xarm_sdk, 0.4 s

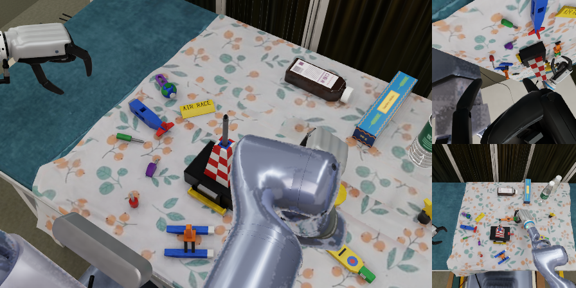R 528 -105 38, -2 70 -71, 100 8 5, 29, tips -36 69 129, -36 120 135, -33 84 80, -50 84 71, -68 90 65. L 363 327 165, -12 -73 -67, 89 -38 25, 55, tips 47 53 130, 50 127 138, 39 83 80, 54 84 68, 70 91 59. Camera 9 -247 822, 48 32 -82, 55 -83 0
right.set_servo_cartesian([527.9, -105.2, 37.8, 176.2, -44.4, 97.2])
right.set_gripper_position(249)
right.move_thumb(-35.9, 69.0, 128.7)
right.move_index(-36.3, 120.0, 135.1)
right.move_middle(-33.2, 83.8, 79.5)
right.move_ring(-49.8, 84.2, 71.3)
right.move_little(-67.7, 89.7, 64.5)
left.set_servo_cartesian([363.3, 326.5, 165.4, 159.4, 44.5, 52.2])
left.set_gripper_position(472)
left.move_thumb(46.7, 52.9, 130.5)
left.move_index(50.3, 127.4, 138.2)
left.move_middle(39.2, 83.1, 79.5)
left.move_ring(53.9, 84.5, 68.4)
left.move_little(69.9, 91.3, 59.0)

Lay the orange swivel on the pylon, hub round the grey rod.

right.set_servo_cartesian([532.7, -111.9, 29.6, 179.8, -45.1, 93.1])
right.set_gripper_position(310)
right.move_thumb(-35.9, 69.4, 128.6)
right.move_index(-36.2, 119.5, 134.9)
left.set_servo_cartesian([363.5, 326.3, 165.6, 159.3, 44.5, 52.1])
left.set_gripper_position(518)
left.move_thumb(46.7, 53.4, 130.4)
left.move_index(50.3, 127.1, 138.1)
left.move_middle(39.3, 83.1, 79.6)
